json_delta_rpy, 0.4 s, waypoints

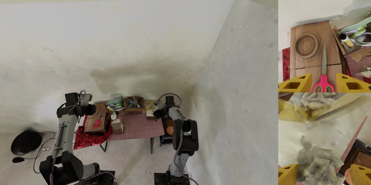R 444 -174 67, 43 36 -82, 60 -80 -4, 62. L 357 304 232, 64 -7 -76, -3 -100 7, 28. Camera -78 -51 879, 67 4 -74, 4 -100 -2

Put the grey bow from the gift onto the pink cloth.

{"right": {"position": {"x": -4.0, "y": -0.2, "z": -8.0}, "rotation": {"roll": -0.2, "pitch": 2.2, "yaw": -0.4}, "grip": 0.54}, "left": {"position": {"x": -0.8, "y": 0.2, "z": 0.6}, "rotation": {"roll": -0.1, "pitch": -0.4, "yaw": 0.2}}}
